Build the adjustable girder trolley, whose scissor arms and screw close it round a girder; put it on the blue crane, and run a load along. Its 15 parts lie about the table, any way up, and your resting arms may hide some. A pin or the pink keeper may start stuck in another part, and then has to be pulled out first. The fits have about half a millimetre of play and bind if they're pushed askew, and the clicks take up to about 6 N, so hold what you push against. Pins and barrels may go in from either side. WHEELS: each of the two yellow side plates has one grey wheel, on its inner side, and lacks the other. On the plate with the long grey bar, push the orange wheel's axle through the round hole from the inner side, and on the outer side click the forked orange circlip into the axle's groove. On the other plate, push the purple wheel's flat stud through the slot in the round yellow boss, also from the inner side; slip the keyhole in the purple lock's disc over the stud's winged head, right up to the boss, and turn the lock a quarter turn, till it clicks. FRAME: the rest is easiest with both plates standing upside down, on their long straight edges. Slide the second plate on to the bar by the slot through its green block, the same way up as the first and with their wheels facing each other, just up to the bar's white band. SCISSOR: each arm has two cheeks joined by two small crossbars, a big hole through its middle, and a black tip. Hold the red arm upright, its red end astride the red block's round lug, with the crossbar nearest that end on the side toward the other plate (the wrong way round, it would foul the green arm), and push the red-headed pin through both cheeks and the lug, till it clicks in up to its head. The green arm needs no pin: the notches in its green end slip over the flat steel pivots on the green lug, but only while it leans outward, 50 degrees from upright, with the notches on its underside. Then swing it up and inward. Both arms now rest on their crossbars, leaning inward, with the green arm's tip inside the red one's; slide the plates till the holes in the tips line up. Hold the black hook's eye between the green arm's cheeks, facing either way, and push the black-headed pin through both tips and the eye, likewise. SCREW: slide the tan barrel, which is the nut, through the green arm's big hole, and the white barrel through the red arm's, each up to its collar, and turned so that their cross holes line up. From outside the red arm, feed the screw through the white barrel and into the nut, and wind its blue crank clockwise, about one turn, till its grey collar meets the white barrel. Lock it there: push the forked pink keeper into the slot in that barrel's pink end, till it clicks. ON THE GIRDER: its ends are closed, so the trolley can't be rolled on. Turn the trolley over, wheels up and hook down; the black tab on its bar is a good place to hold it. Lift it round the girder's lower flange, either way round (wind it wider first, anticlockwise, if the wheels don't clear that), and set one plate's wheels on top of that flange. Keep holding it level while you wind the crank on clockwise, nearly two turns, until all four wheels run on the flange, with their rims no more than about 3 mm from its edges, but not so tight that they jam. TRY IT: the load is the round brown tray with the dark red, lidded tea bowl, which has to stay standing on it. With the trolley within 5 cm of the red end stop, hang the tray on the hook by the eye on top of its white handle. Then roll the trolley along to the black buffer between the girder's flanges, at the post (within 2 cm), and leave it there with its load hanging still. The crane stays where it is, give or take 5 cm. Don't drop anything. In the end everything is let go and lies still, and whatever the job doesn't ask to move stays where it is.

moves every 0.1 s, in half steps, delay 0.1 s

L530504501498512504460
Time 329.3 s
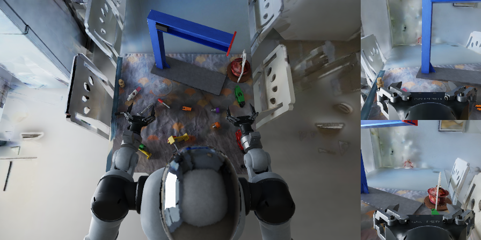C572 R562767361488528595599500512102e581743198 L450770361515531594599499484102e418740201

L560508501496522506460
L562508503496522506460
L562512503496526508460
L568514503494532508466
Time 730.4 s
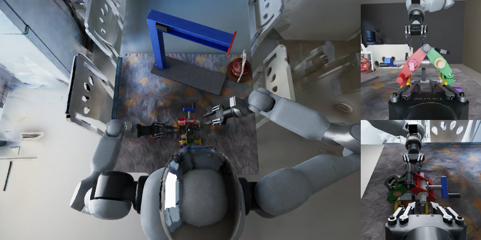C572 R519774339432573498500503600033e637688287 L491790332600507502502500400021e402752248

L504502498
L504500500
hold
hold
L504502498
L504502498
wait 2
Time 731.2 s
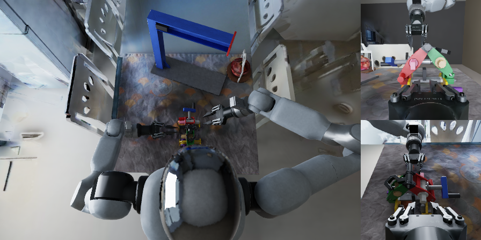C572 R519774339432573498500503600033e637688287 L491790332600507502502500400021e403752248

hold
L518502499
L536502498
L546498500e542522494
L544498500500500498500e548524494
L534496504
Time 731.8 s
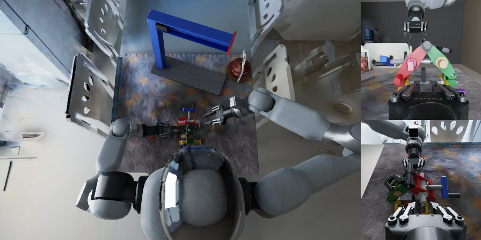C572 R519774339432573498500503600033e637688287 L499791332600507501501500400021e407755248

L524500503
L524498501
L526498501e532514497
L520498501e532514495
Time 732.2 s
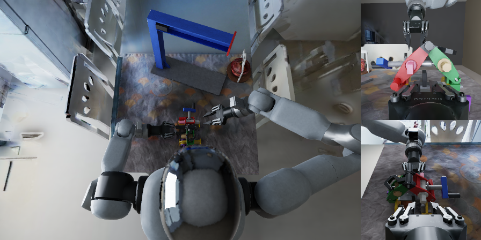C572 R519774339432573498500503600033e637688287 L504791332600507502502499400021e412757247

L512496503
L502500502500500500480
L500500500500500500480
L498500500500500500489
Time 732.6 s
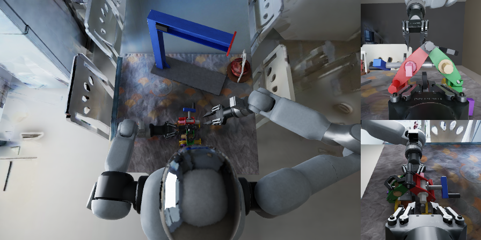C572 R519774339432573498500503600033e637688287 L507791332600506502502499400011e416758247

L500500500500500500492
L500500500500500500492
L500500500500500500492
L500480502
L498460502
L498444502
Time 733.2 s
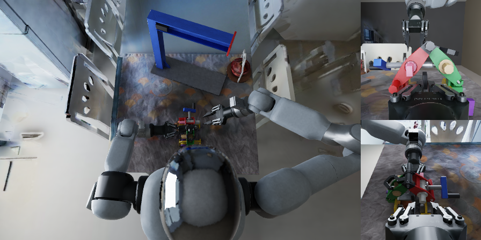C572 R519774339432573498500503600033e637688287 L507790332600507501501498400010e415758247

L500438504
L500460504
L500480504
L498490504
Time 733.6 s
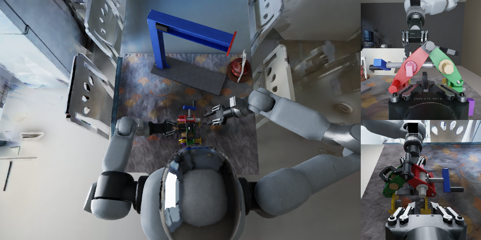C572 R519774339432573498500503600033e637688287 L507782332600507501501499400010e413757245

L498490504
L498492504
L500492504
L500492504
L500492504
L500492504
L500492504
L500492502
L498494502
hold
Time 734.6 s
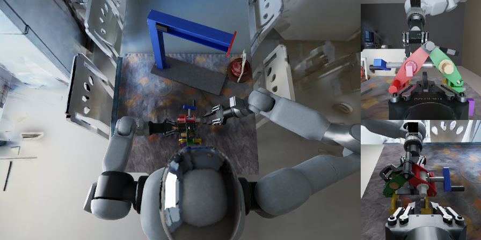C572 R519774339432573498500503600033e637687287 L507781332600507501501499400010e413757245

hold
hold
R500476506516502499511 L478488505509494512492
R503450512530504497511 L456478508519488525492
R498440508536502496508 L452468510525486529492
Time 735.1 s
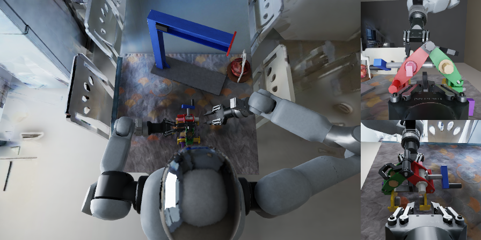C572 R520772340433574505502495600038e638687284 L503781333599512505505503400010e411755243

R494446506536502496500 L462466508525488527492
R494454502534504496500 L466470506525488525492
R496456502536502496500 L468472507525488525492
R496460500536502496500 L472474509525488525492
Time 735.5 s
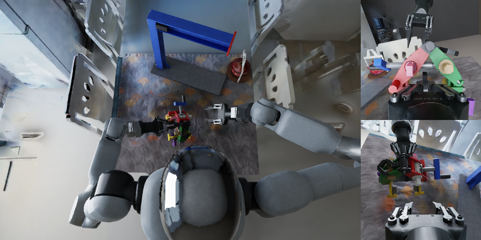C572 R521762343436572527505469595043e642684275 L494776336594530519512522403010e403750234

R496464500534504498500 L474472511525486525492
R496468496532502497500 L476472511525486525492
R498470498532502497500 L478472511527488523492
R496470500534504496500 L481472513529486523492
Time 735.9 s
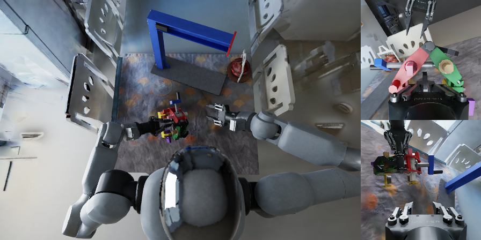C572 R521754346440564547506445583043e643683267 L488772338584542534516542410010e401745225

R498474498532504497500 L481474513527486523492
R494474494532502497500 L487470513527488521492
R498476498532504497500 L485472517531488519492
R496478496530504497500 L487472517531488519492e502478462
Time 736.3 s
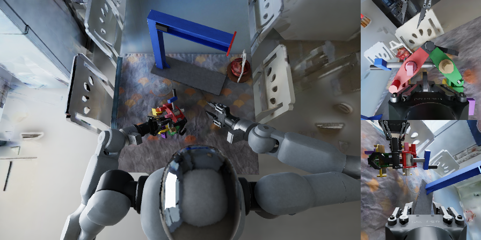C572 R521748348443553563506426567043e644683264 L484768341573547549516559421010e401742218

R498478498532504497500 L489474517531490519492e500478466
R496478498532502497500e498522502 L495472514533492517492
R496482498530502497500e496526506 L497474514533494517492
R496480502532504497500 L499476516533496515492
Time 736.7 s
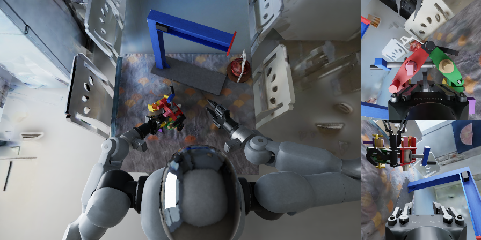C572 R522742349447535578505410543043e644686264 L479762346561542567511579440010e404738210

R498482502532504497500 L501476518533496515492
R498486502530504497500 L501480516533498515492
R500486504532504495500 L503478516535502512492e499490488
R498486504528504495500 L503486514531502511492e498494494
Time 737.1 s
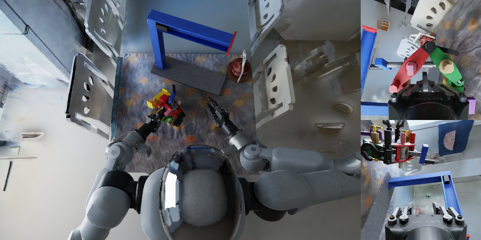C572 R522736350450517585504403522043e643691267 L479758349556533576503591459010e407737205

R504492508520506497500e491572444 L502494510522502509492
R506492508518506499500 L504494508518502507492
R506498506512504499500 L502494508514502505492
R502500504 L504494508516502505492
